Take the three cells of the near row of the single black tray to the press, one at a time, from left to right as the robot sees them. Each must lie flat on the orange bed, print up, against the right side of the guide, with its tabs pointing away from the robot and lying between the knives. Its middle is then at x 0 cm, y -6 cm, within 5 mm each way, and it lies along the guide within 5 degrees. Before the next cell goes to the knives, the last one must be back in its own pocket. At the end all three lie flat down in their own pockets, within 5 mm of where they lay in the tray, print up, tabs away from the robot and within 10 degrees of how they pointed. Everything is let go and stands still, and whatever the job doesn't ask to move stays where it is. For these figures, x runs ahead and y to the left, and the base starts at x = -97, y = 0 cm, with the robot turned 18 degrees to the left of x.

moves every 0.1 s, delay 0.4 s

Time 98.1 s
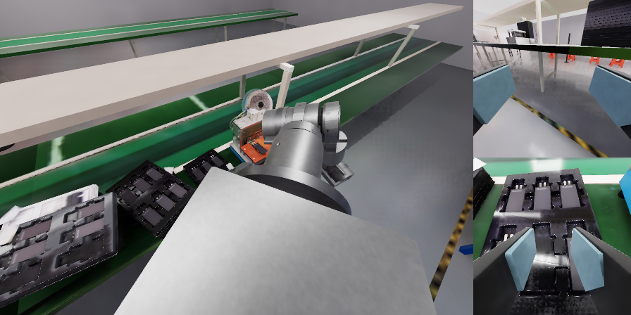C550 R492676377449570551576508564037e589612349 L388704174408502539539499592082e458640145 E433550

R506474515502499503500e512482501
R503491505e504493500
hold
hold
hold
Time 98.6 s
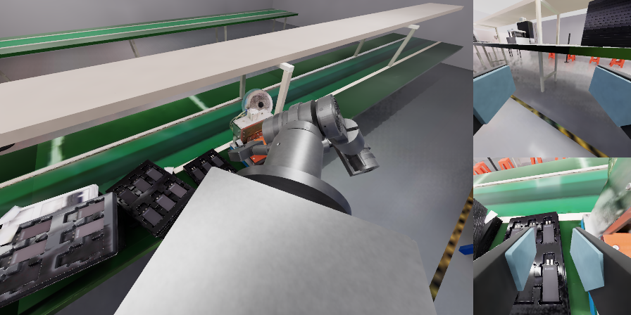C550 R499654393443561555576514564037e602598350 L388704174408502539539499592082e458640145 E433550

hold
R507503503500500499500e504497497
R526507512500501496500e513484493
R549510522499502492500e521468490
R565509527499502490500e525456489
R568503528500502490500e522452489
R560498524500502490500e516458491
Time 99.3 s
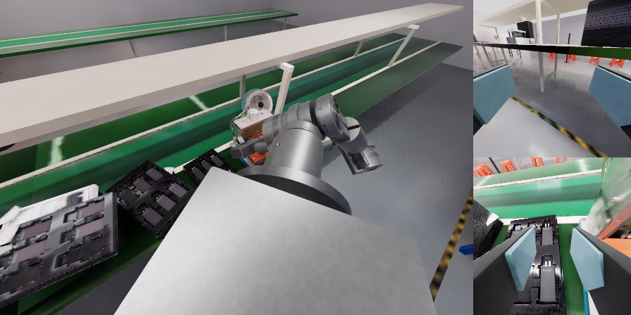C550 R503654395444562554575512564037e606592349 L388704174408502539539499592082e458640145 E433550

R538496515500501494500e509473495
R515498506e503489498
R503500501
hold
hold
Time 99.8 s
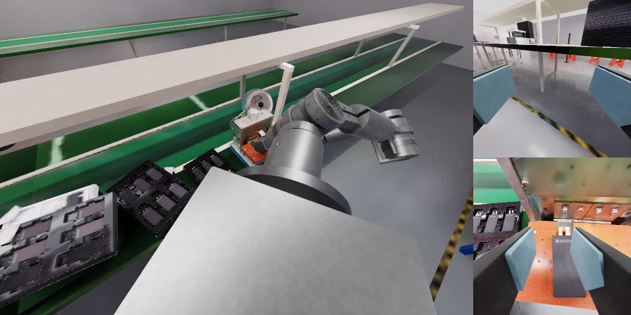C550 R533655408455571555579501562037e615574345 L388704174408502539539499592082e458640145 E433550

hold
R500502500500500500514
R501504500500500500511
R501505500
R500504500
R501504500
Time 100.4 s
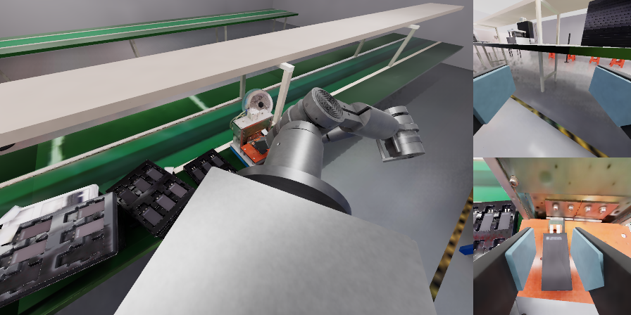C550 R534656408456571555579501562046e616572344 L388704174408502539539499592082e458640145 E433550

R501504500
R500503500
R500503500
R500503500
R500503500
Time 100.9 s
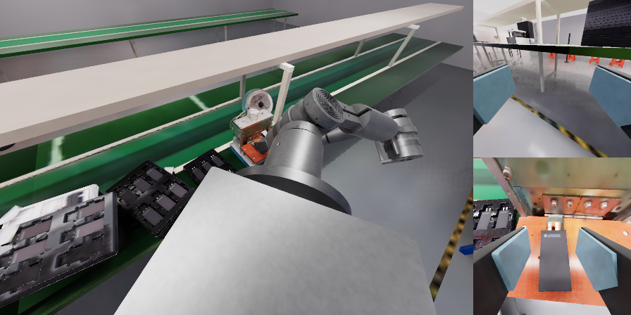C550 R535658408456571555579501562049e616573344 L388704174408502539539499592082e458640145 E433550

R500503500
R501503500
R501503500500499500500e500499503
R500503500e499499503
R501503500
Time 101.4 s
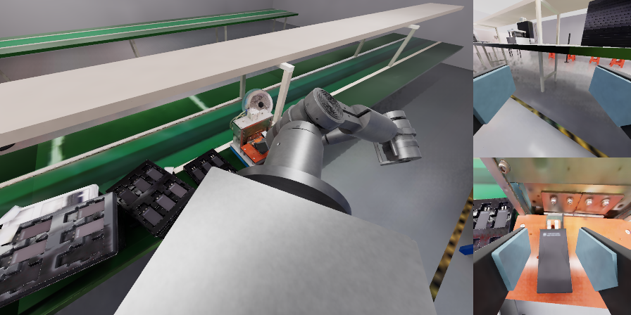C550 R535659408456571555579501562049e615574343 L388704174408502539539499592082e458640145 E433550

R500503500
R500503500
hold
hold
hold
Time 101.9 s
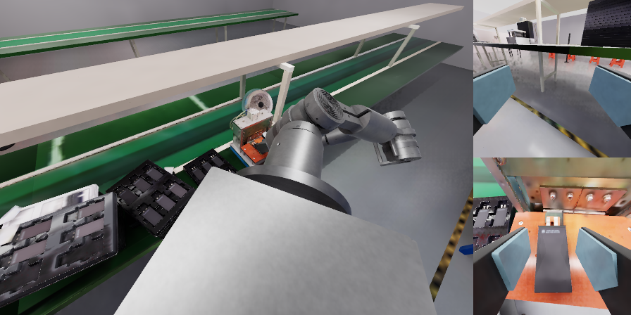C550 R536660408456571555579501562049e615575343 L388704174408502539539499592082e458640145 E433550

hold
R500504500
R499507500
R498508500500499500500
R499506500
R500503501
R500502500
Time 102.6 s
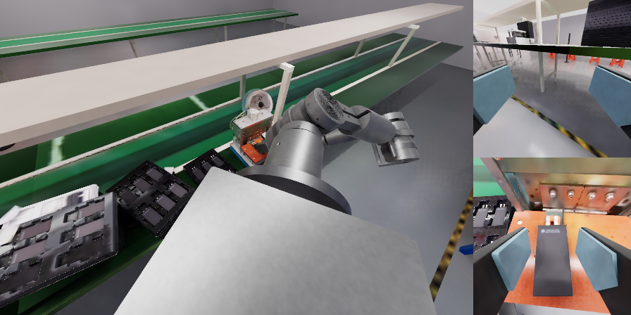C550 R535662408456571555578501562049e615576343 L388704174408502539539499592082e458640145 E433550

R500502500
hold
R499501500500500500487
R500501500500500500487
R500500500500500500494
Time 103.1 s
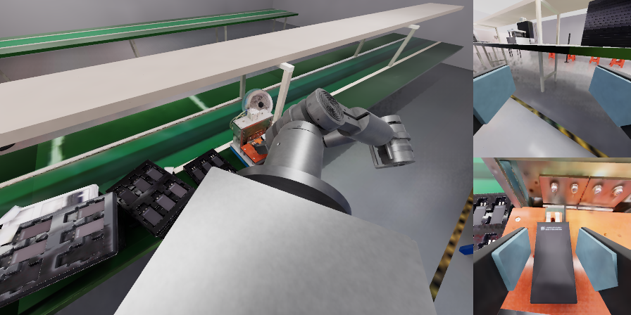C550 R535664408455571554578501563049e615578343 L388704174408502539539499592082e458640145 E433550

R500501500500500500495
R500501500500500500495
R500498501500500500505
R500497501
R501493501
R501490500
R500489500
R500489500
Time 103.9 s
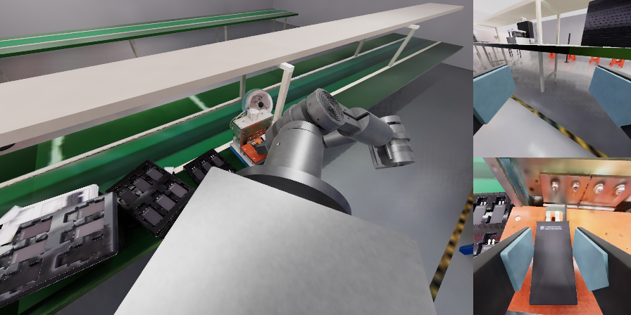C550 R535664408455571554578501563041e615577343 L388704174408502539539499592082e458640145 E433550

R500494500
hold
hold
hold
R489499488501499501500e499504500
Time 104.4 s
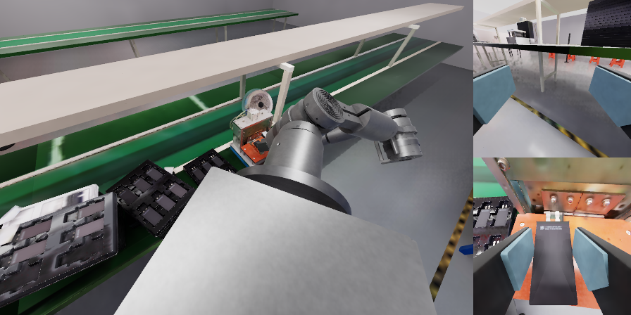C550 R536659408455571554577501563041e615573344 L388704174408502539539499592082e458640145 E433550

R466492465502497503500e498511498
R452481451502496507500e497516496
R462480462501497507500e497513496
R485492485500500503500e499506498
R497499497
hold
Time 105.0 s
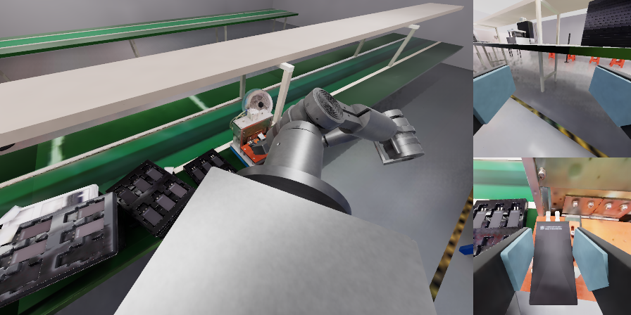C550 R523654396450567555575502566041e615575344 L388704174408502539539499592082e458640145 E433550

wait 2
R499504498e499504499
R495515493498501500500e495516500
R488529487496503500500e489530503
R479538480495503500500e481541505
R471542474495502500500e474548507
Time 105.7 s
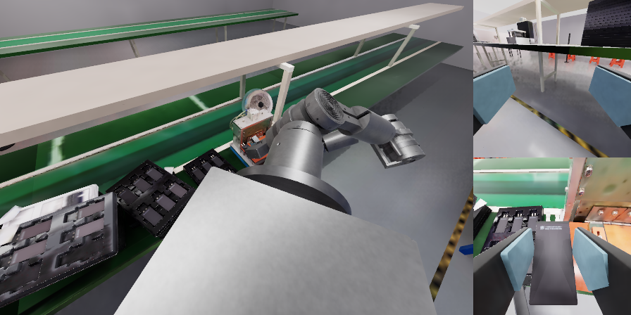C550 R519652392448565555575505566041e613581344 L388704174408502539539499592082e458640145 E433550

R464542471497500499500e467550509
R459538469498498498500e460549510
R457531471500497497500e457544511
R459524476502496497500e457537511
R464517482503495498500e462527511
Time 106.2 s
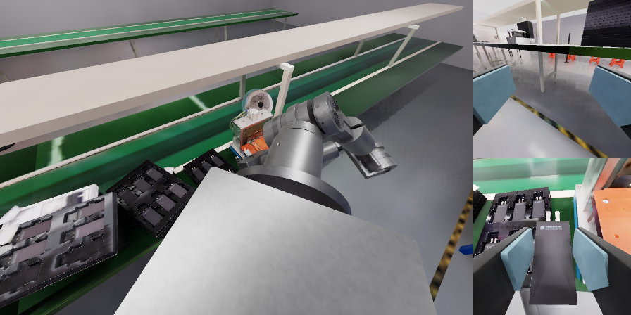C550 R507672380451570552577508563041e602599346 L388704174408502539539499592082e458640145 E433550

R473510488503496498500e470518509
R483504493502498499500e481511505
R493501498e493504501
hold
hold
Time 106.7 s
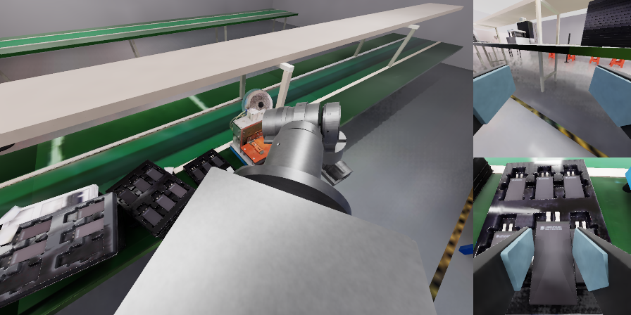C550 R489685368452572551574501568041e584617351 L388704174408502539539499592082e458640145 E433550

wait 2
R500502499
R500504499
R500504499
R500503499501499501500
R500503500
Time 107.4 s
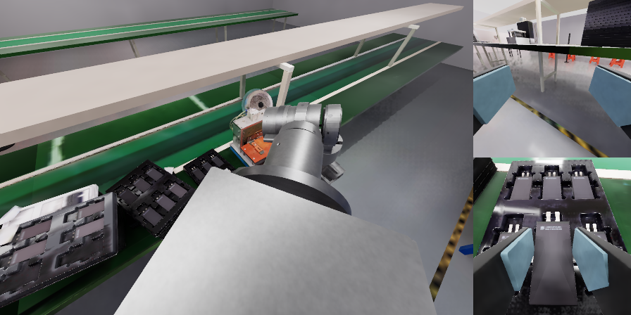C550 R487685368452572551573501568041e580619352 L388704174408502539539499592082e458640145 E433550

R501503500
R500502499
R500502499
R500502499
R500503500
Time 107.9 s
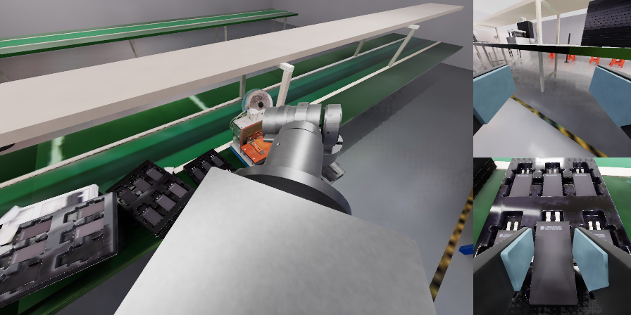C550 R487687367451571551573501568041e580619351 L388704174408502539539499592082e458640145 E433550

R500503500
R500502499
R500503499
R500503499
R500502500
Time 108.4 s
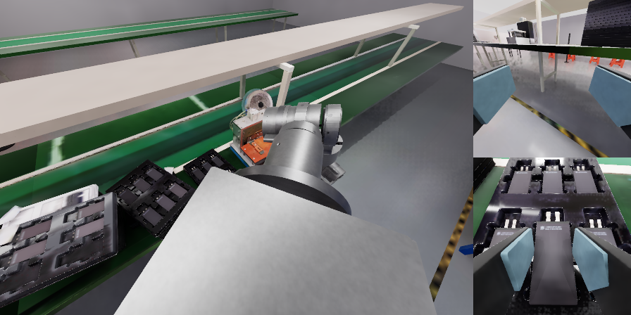C550 R487688367451571551573501568041e580620351 L388704174408502539539499592082e458640145 E433550

R501502500
hold
hold
hold
hold
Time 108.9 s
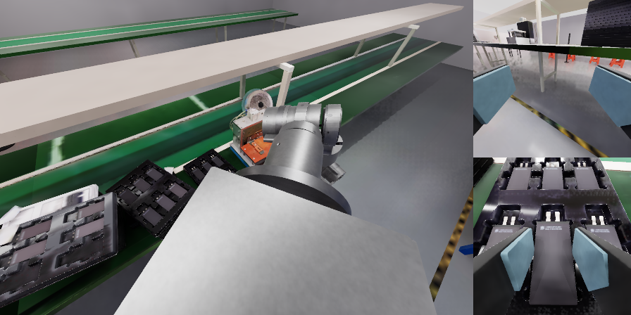C550 R487689367451571551573501568041e580620351 L388704174408502539539499592082e458640145 E433550

R499502500
R498505501500500501500
R499506501
R500506500
R500505500
R500503500
hold
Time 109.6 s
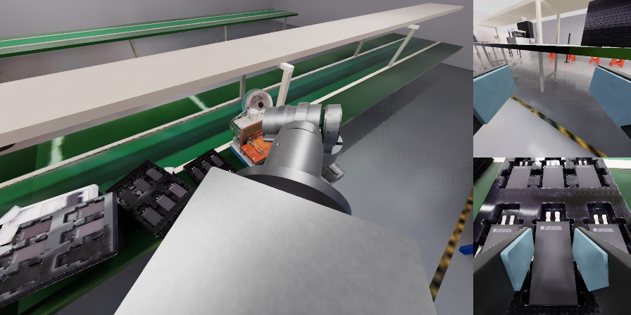C550 R487691367451571551573501568041e579620350 L388704174408502539539499592082e458640145 E433550

R500502500
R500502500500500500514
R500500500500500500505
hold
hold
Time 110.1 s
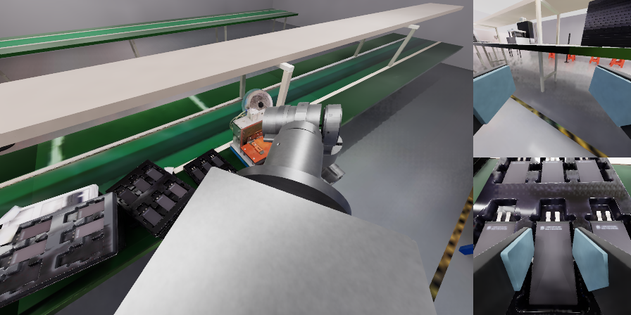C550 R487693367451571551573501568041e579620350 L388704174408502539539499592082e458640145 E433550

hold
hold
hold
R501499501
R502498502
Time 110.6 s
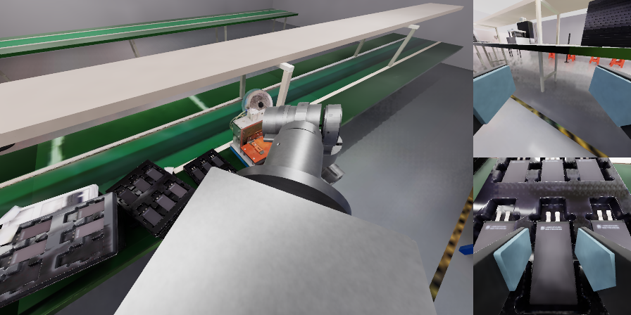C550 R487693367451571551573501568047e579620350 L388704174408502539539499592082e458640145 E433550

R501494501501501499500
R500489500
R499488499
R500488500
R500494500
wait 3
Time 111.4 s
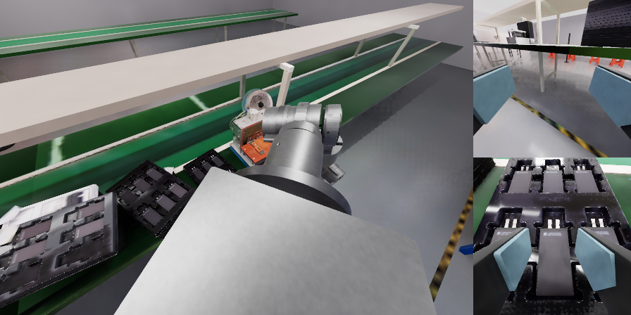C550 R487687367451570552573501568047e579620350 L388704174408502539539499592082e458640145 E433550

R504500504
R509500508
R510501510
R510501510
R506501506
R506501505
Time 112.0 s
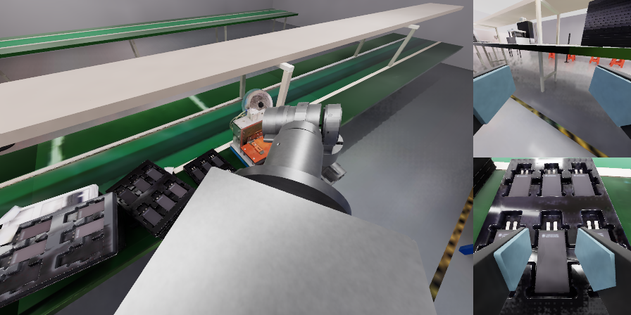C550 R489687368452571552573501568047e581619351 L388704174408502539539499592082e458640145 E433550

R507501507
R506501506
R506500505500500499500
R506500506
R505501506
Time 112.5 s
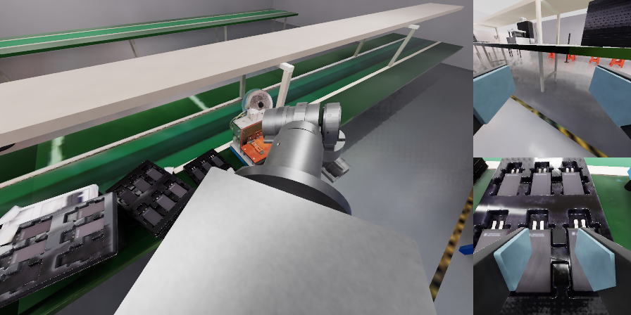C550 R493687372451571551573501568047e584615354 L388704174408502539539499592082e458640145 E433550

R504501504
R504500503
R505501504
R505501504
R504501503
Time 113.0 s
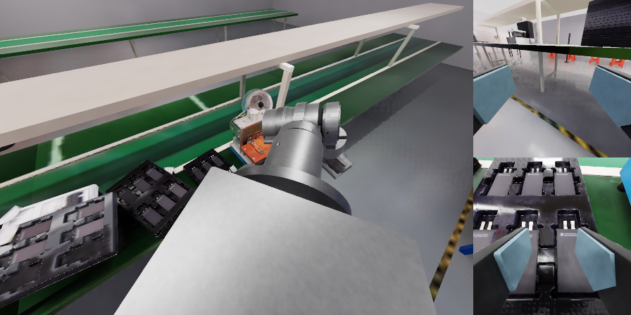C550 R495687375452571552573500568047e586612356 L388704174408502539539499592082e458640145 E433550

R502501502
R502501502
R503500503
R503500503
R502501502
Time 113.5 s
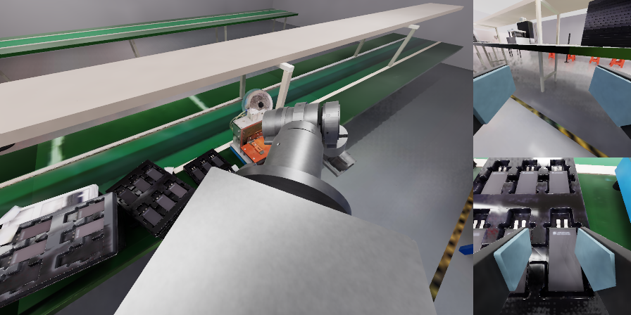C550 R497688376452571552573500568047e587610357 L388704174408502539539499592082e458640145 E433550

R502501502
R502500502
R502500502
R502501502
R501501501
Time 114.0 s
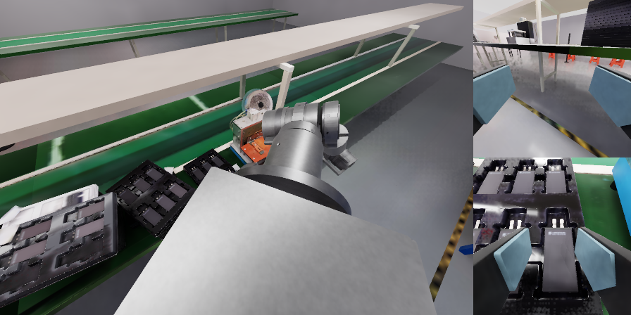C550 R499688378452571552574500568047e588609358 L388704174408502539539499592082e458640145 E433550

R501502501
R501503501
R502503501
R501502501
R501502501
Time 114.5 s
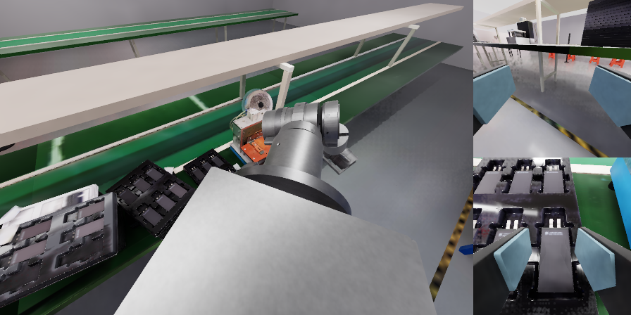C550 R499688378452571552574500568047e588609358 L388704174408502539539499592082e458640145 E433550

R501502501
hold
hold
hold
hold
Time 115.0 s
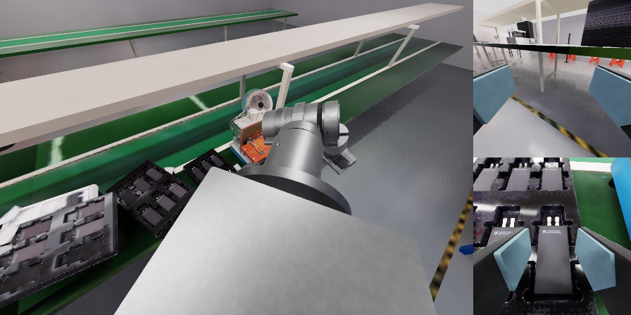C550 R500689379452571552574500568047e588609358 L388704174408502539539499592082e458640145 E433550

R499504500
R499508499
R498508499501501501500
R499505499
R500503500
R500503500
R500503500
